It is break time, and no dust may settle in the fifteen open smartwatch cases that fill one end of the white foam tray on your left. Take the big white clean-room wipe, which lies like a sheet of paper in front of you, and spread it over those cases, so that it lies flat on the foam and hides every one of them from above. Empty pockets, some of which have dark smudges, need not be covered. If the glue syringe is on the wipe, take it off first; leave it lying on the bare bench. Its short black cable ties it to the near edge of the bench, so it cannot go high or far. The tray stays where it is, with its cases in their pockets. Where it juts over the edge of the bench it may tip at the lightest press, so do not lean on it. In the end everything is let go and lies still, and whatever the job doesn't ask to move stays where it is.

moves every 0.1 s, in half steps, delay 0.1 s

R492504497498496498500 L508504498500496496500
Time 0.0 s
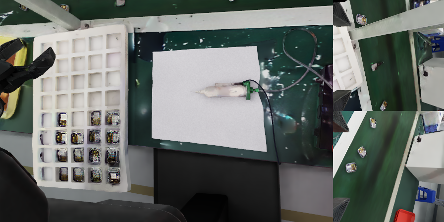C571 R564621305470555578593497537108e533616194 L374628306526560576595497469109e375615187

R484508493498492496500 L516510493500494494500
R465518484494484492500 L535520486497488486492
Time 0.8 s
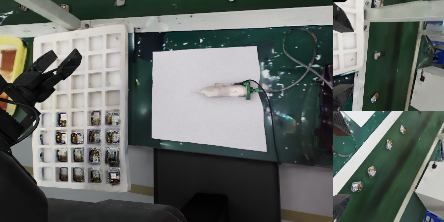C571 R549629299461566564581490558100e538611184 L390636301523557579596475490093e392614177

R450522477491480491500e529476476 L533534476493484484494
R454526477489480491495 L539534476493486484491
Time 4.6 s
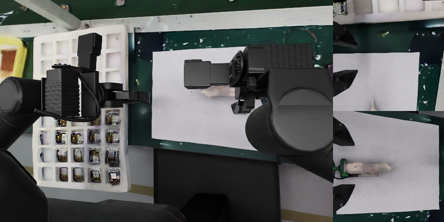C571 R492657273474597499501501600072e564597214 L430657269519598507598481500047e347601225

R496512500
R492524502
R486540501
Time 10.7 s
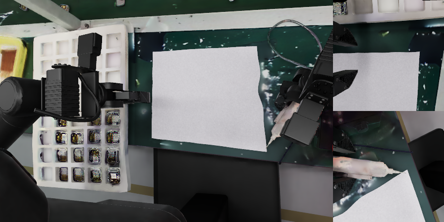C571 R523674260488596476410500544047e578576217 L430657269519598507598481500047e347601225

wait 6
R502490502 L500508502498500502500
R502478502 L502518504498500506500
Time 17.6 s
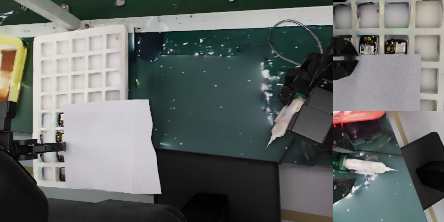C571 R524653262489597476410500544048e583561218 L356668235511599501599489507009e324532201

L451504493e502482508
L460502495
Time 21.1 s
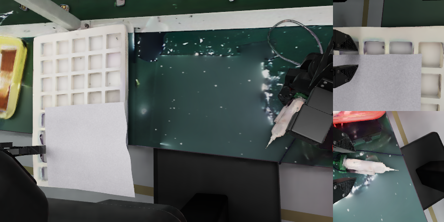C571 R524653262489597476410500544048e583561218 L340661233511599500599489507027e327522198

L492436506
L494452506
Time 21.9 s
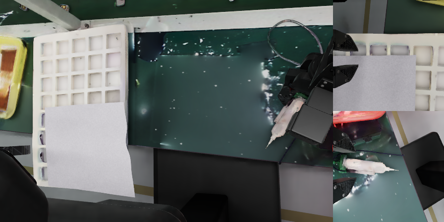C571 R524653262489597476410500544048e583561218 L339651233511599501599489507027e330515195

hold
hold
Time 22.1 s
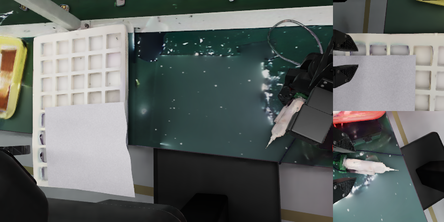C571 R524653262489597476410500544048e583561218 L339651233511599501599489507027e330515195

hold
hold
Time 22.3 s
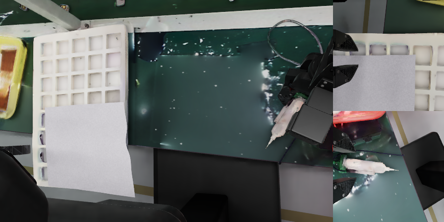C571 R524653262489597476410500544048e583561218 L339651234511599501599489507027e330515195

hold
hold
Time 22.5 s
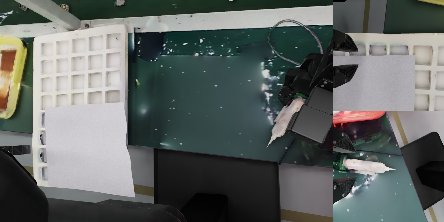C571 R524653262489597476410500544048e583561218 L339651234511599501599489507027e330515195

hold
hold
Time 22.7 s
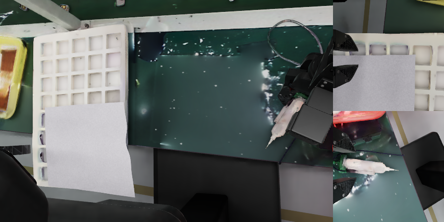C571 R524653262489597476410500544048e583561218 L339651234511599501599489507027e330515195

hold
hold
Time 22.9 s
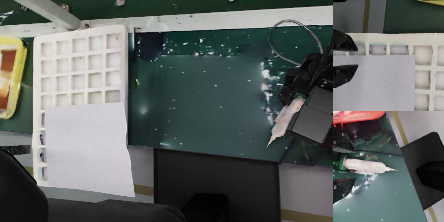C571 R524653262489597476410500544048e583561218 L339651234511599501599489507027e330515195

done
